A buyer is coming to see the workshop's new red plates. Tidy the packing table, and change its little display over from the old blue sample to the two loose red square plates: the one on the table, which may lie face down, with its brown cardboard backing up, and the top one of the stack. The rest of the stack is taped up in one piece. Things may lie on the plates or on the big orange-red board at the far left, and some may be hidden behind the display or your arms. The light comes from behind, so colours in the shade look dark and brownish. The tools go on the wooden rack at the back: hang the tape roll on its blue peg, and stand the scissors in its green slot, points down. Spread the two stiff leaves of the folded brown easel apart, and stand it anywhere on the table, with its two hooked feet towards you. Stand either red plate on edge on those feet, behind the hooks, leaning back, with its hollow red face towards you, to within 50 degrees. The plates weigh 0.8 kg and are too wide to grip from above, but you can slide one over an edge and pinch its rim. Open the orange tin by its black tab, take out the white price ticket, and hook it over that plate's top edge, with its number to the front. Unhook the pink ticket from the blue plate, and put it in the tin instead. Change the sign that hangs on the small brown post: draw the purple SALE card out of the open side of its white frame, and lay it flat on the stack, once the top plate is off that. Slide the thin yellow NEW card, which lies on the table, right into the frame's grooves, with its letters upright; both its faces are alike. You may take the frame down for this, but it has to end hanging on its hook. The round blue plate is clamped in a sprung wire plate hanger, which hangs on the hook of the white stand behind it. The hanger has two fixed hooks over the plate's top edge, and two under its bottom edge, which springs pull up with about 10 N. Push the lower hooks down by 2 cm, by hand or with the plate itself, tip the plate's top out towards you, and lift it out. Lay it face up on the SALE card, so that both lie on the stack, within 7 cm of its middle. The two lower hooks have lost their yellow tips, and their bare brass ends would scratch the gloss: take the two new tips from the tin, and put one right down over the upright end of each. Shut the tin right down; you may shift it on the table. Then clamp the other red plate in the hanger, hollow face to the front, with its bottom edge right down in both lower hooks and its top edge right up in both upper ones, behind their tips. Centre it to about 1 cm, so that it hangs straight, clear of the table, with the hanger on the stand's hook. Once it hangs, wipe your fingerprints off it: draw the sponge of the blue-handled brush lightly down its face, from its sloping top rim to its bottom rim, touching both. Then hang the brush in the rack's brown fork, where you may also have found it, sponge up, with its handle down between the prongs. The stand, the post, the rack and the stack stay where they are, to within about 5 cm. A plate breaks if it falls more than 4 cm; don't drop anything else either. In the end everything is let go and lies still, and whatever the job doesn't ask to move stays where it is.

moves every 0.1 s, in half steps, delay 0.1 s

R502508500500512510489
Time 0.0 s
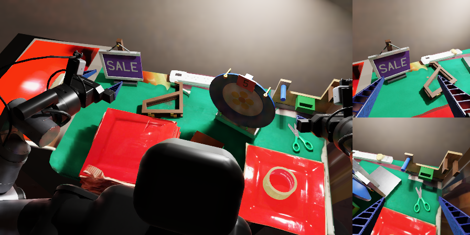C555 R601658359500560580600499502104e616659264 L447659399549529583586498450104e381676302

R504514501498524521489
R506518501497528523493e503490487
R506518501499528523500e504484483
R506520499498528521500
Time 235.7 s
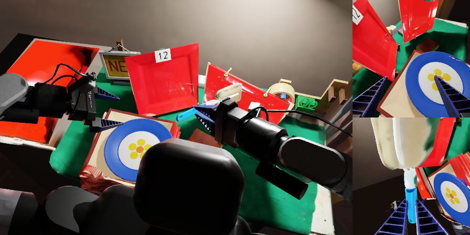C555 R513644356438531571505593463015e604604261 L460665369586547521524500403092e379616294

hold
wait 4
R501510506497502503490
R501522512493502506490
R501528514489500506490
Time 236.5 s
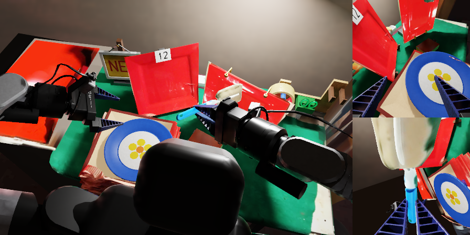C555 R513645357438531572503593462015e605605262 L460665369586547521524500403092e379616294

R501530514489500506490
R498536511490498508490
R500544510486500509490
R502546510484500512490
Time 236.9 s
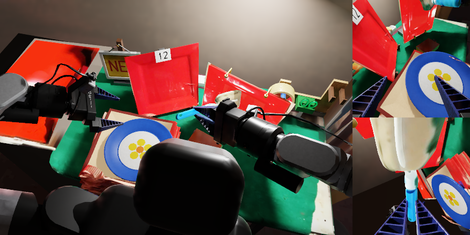C555 R513652360436533569499590456015e607609268 L460665369586547521524500403092e379616294

R502544510484500512490
R502546510484500512490
R498544509486500509490
R497544507484500510490
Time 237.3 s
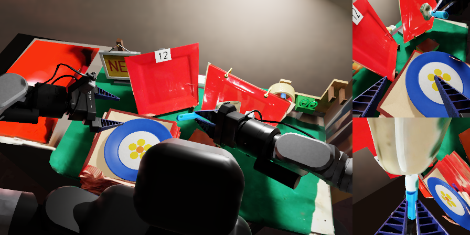C555 R514661362434535566492584447016e609616273 L460665369586547521524500403092e379616294

R497544507486498509490
R495544507486498509490
R495544507486498511490
R495542505488498511490
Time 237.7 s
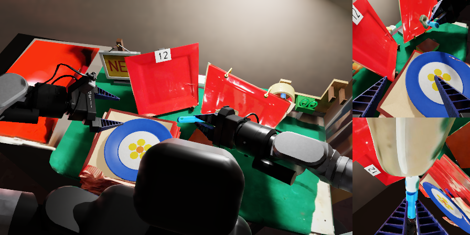C555 R515669365432537563486578439015e611622278 L460665369586547521524500403092e379616294

R497540505488498509490
R494524501491498506490
R492518500493498506490
R494520499493498506490
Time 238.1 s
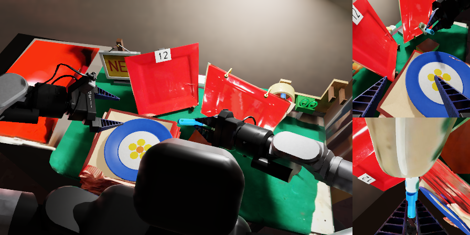C555 R514676366430538560482572434016e612629281 L460665369586547521524500403092e379616294

R494520499493498504490
R494512499
R494510499497498503490
R494510499497500505490
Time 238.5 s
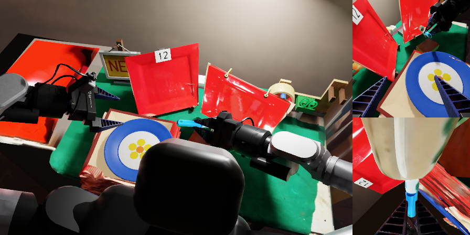C555 R514679367429538559481570431016e611632283 L460665369586547521524500403092e379616294

R493512497495500505490
R493510497495498503490
R493510497
R493506497
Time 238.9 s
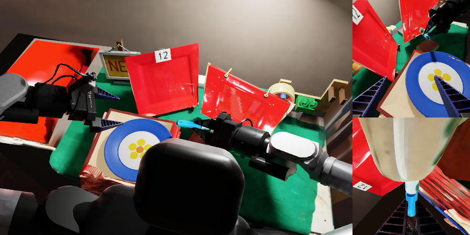C555 R514682368428538558479568429016e612634283 L460665369586547521524500403092e379616294

R493504495
R495500495
R495498495
R495498497
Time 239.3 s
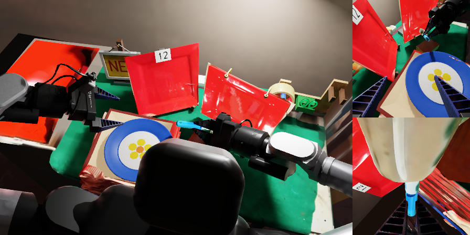C555 R514683368428538558479567429016e611635284 L460665369586547521524500403092e379616294

R495498497
R495498495
R495498495
R495496495
R495496495
R495498495
R493498497
R493498495
R495498495
R495496495
R495498495
R495498495
R495498495
R495498495
R495498495
R495498495
R495498497
R498498498
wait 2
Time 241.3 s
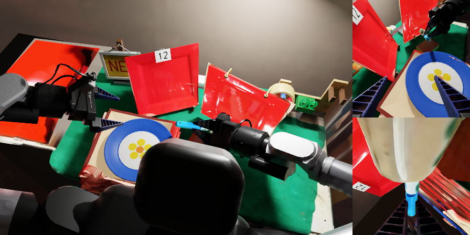C555 R513683367428538557479567429016e611633283 L460665369586548521524500403092e379616294

hold
R494470475497502497490
R493440448496502491490
R511456436496502480490
R534490439494504473490
R535502455493506477490
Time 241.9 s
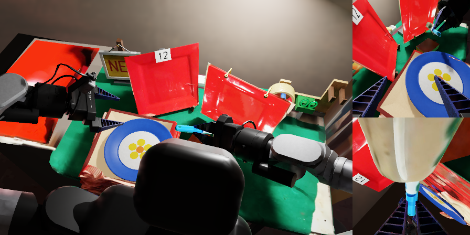C555 R514675358433547557484566427016e609617276 L460665369586547521524500403092e379616294

R544500456494506475490e461414441
R551502452498504470490
R545502462498502474490
R550502469500502473490e451438443
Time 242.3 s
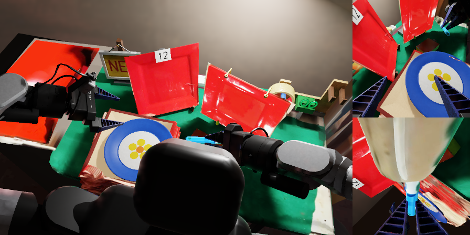C555 R523676349444560557494566425015e601601265 L460665369586548521524500403092e379616294

R561506468502502471490
R550504477501502477490
R552506485503500477490
R564508486506498470490
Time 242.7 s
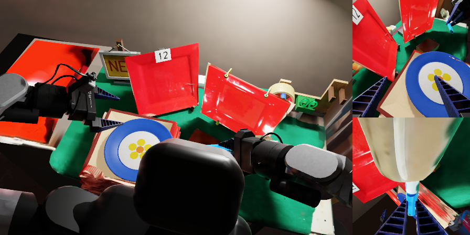C555 R534677344456568558505567425015e592591255 L460665369586548521524500403092e379616294

R553506490505498476490
R554506496505496476490
R566510500506494472490e467480489
R554506505506496478490e472484494
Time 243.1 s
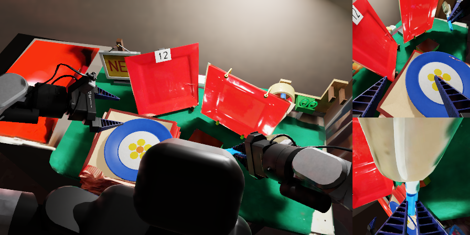C555 R545679342468573560520567429015e586587250 L460665369586548521524500403092e379616294

R555508507504498479490
R566508510506494472490
R555508508506496478490
R556508512506496478490
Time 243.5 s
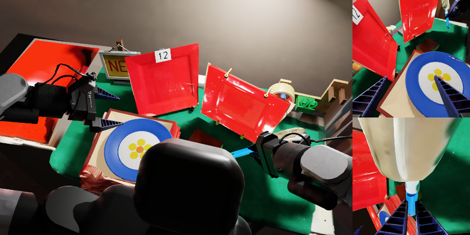C555 R557680343478575562534565433015e582584250 L460665369586548521524500403092e379616294

R567512516506492472490
R554508515506494478490
R554508515506496478490
R565510519508494472490
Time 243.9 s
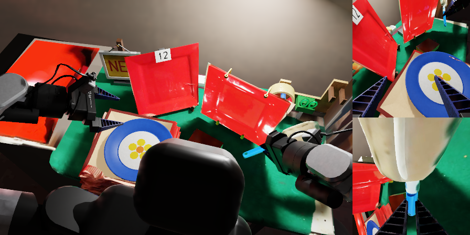C555 R568682346487576564548561437015e582584252 L460665369586548521524500403092e379616294

R552508515506496478490
R552508513506496478490
R565508519510492471490
R550506514506496478490
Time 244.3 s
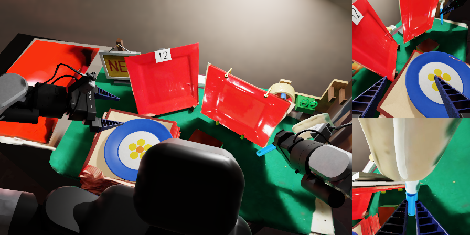C555 R579683350498573568562555443015e582584255 L460665369586548521524500403092e379616294

R548506512506496478490
R563504519510494471490
R548506512508496480490
R548506512508496480490
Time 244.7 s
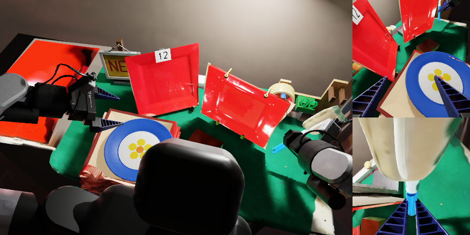C555 R590684353507569572573546449015e583585258 L460665369586548521524500403092e379616294

R562504519512494471490
R546504513508498480490
R544502513508496482490e524516507
R560498524512494473490e535526509
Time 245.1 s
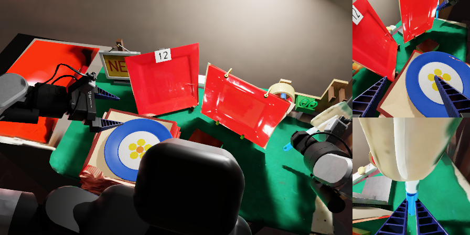C555 R599685356515562577581537455015e586587261 L460665369586548521524500403092e379616294

R549502516508498482490
R543500519508496482490
R556494531512492473490
R546496523510496479490
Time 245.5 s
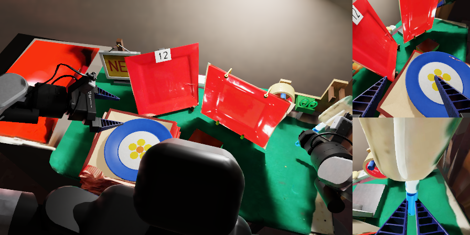C555 R610684361521553582588526461015e592591262 L460665369586548521524500403092e379616294

R542494526510496481490
R551490536513494475490
R545494529510496479490
R539494528508494482490e528530504
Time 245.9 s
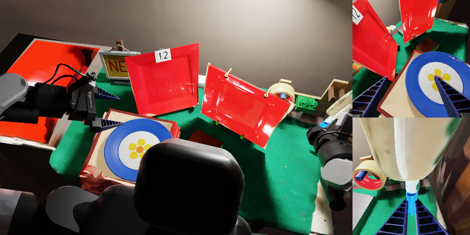C555 R619683366526543587593514466015e597596265 L460665369586548521524500403092e379616294

R540492532508494482490e529534502
R539492530509496484490
R528492525507496486490
R521496522504498491490
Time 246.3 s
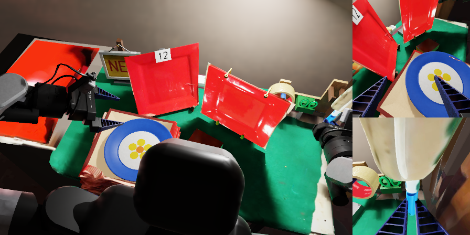C555 R626682372527535590595505470015e602602267 L460665369586548521524500403092e379616294

R515496521
R510498518
R507500515502500498490
R507500513
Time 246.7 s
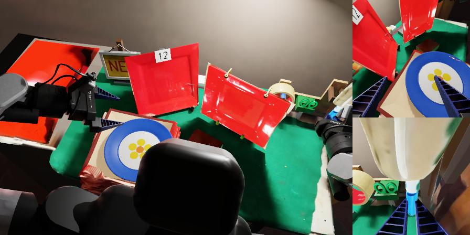C555 R629681376527533591596502471015e603604269 L460665369586548521524500403092e379616294

R506498511502498498490
R506498511
R506500511500500498490
R504500509
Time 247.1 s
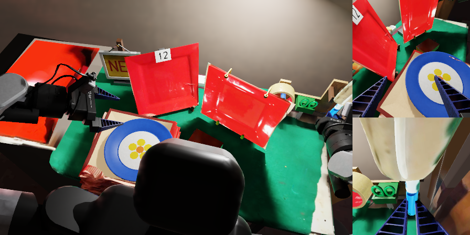C555 R630681378527532591596501471015e604605270 L460665369586548521524500403092e379616294

R503500503e504506499
Re507506494
hold
hold
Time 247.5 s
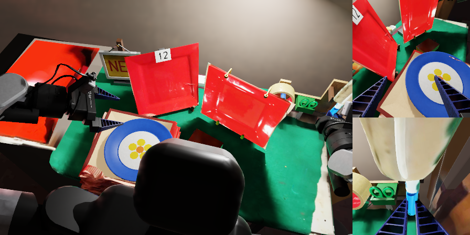C555 R631681379527532591596501471015e604606271 L460665369586548521524500403092e379616294

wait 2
R501500506
R502500510
R503500512
R503500512
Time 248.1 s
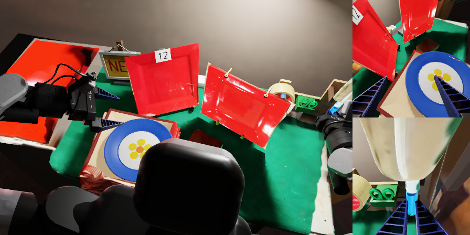C555 R631681380527532591596500471015e604606272 L460665369586548521524500403092e379616294

R505502511
R504502509
R501502506
R500500508
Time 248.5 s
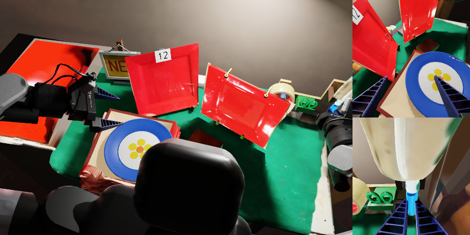C555 R632681382527532591596501471015e604607274 L460665369586548521524500403092e379616294

R502500510
R503500512
R502502508
R502502508
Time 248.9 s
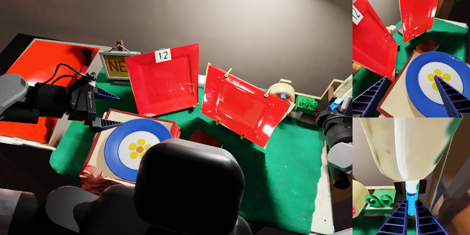C555 R632681384527532591596501471015e604607275 L460665369586548521524500403092e379616294

R502500510
R501500512
R500500508
R502502508
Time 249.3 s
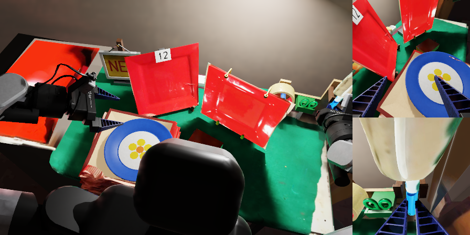C555 R633681386527532591596501471015e604607277 L460665369586548521524500403092e379616294

R502502510
R503500512
R502500508
R502500508
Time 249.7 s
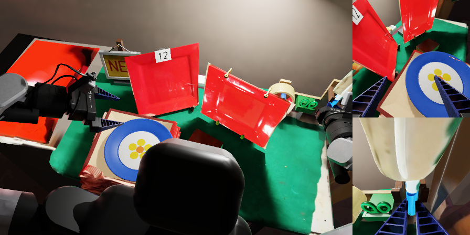C555 R633681388527532591596501471015e603608278 L460665369586548521524500403092e379616294

R500502510
R501502512
R502502508
R501502506
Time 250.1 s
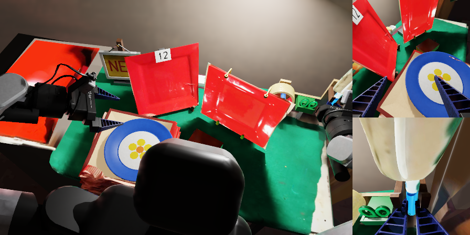C555 R634681389527532591596501471015e603608280 L460665369586548521524500403092e379616294

R500504508
R500506510500500502490
R499510506
R497512503501500504490
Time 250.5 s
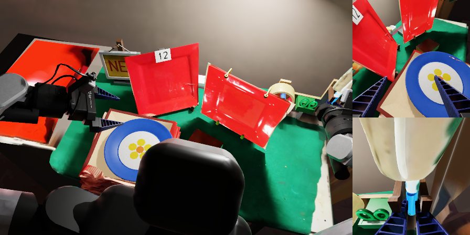C555 R634682391527532591596501471015e603609281 L460665369586548521524500403092e379616294

R494512501503500505490
R498506500
R500508500501500504490
R498508500
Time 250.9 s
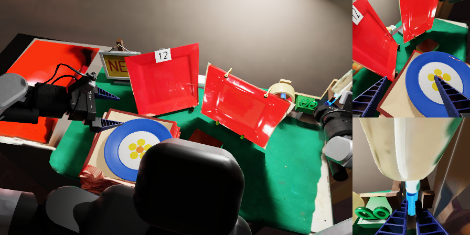C555 R634684391526531591596505471015e604611281 L460665369586548521524500403092e379616294

R498512498501500504490
R498508500
R498506500501500504490
R496508501503500505490
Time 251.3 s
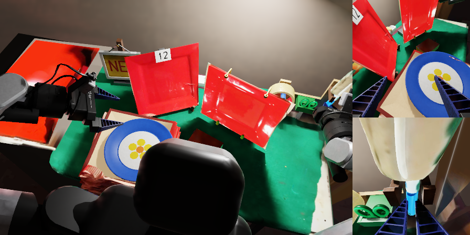C555 R633686391526532591595507471015e605612281 L460665369586548521524500403092e379616294

R496512499503500505490e511516494
R500508498
hold
hold
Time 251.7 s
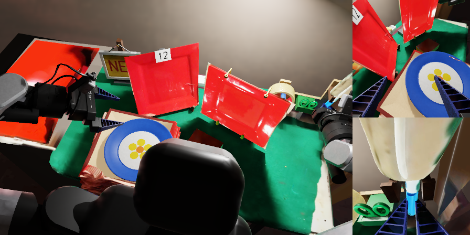C555 R633687391525531592595510471015e606614281 L460665369586548521524500403092e379616294

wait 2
R500500500498500500515
R500500500498500500515
R500500500500500500511
hold
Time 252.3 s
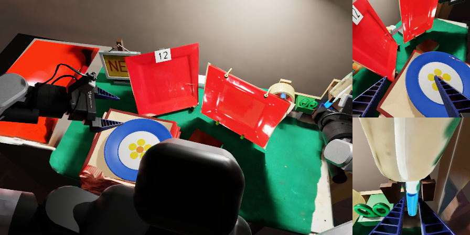C555 R633687391525532592595510471028e606614280 L460665369586548521524500403092e379616294

hold
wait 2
R493490475
R486484454
R485484452
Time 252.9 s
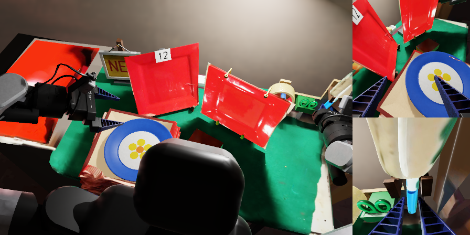C555 R632686388525531592595509471028e607613278 L460665369586548521524500403092e379616294

R488492474
R491492479
R493492475
R493492475
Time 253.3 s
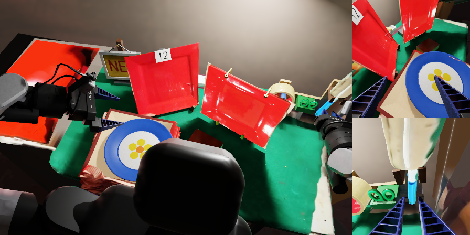C555 R630684382525531592595510471028e608612271 L460665369586548521524500403092e379616294

R494494481
R495496485
R495498487
R495498487
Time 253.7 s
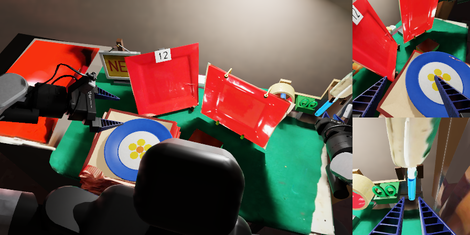C555 R629683378525531592595510471028e608611265 L460665369586548521524500403092e379616294

R495498487e506506480
R495498489
R494498491
R497500495
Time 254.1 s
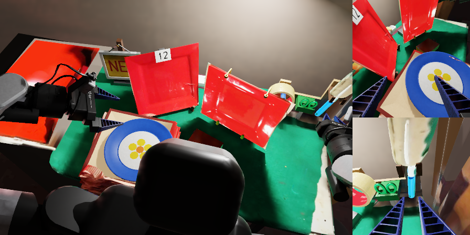C555 R629682376525531592595510471028e609611262 L460665369586548521524500403092e379616294

R497502497
hold
hold
hold
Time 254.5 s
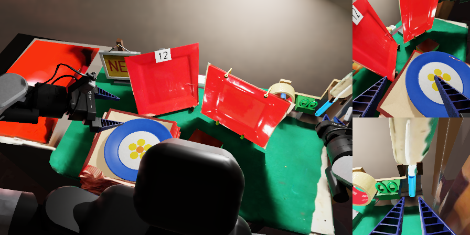C555 R628682375525531592595510471028e609611261 L460665369586548521524500403092e379616294

hold
hold
hold
hold
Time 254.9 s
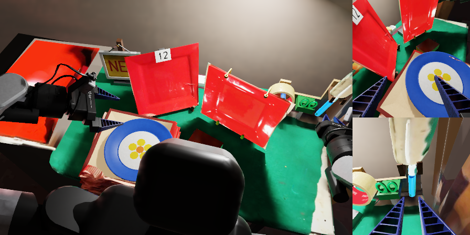C555 R628682375525531592595510471028e609611261 L460665369586548521524500403092e379616294

hold
hold
hold
hold
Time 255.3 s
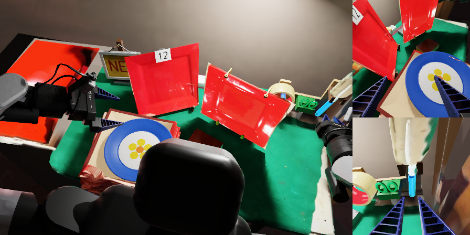C555 R628682375525531592595510471028e609611261 L460665369586548521524500403092e379616294

hold
hold
hold
hold
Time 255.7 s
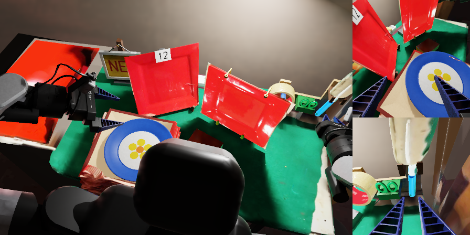C555 R628682375525531592595510471028e609611261 L460665369586548521524500403092e379616294

done
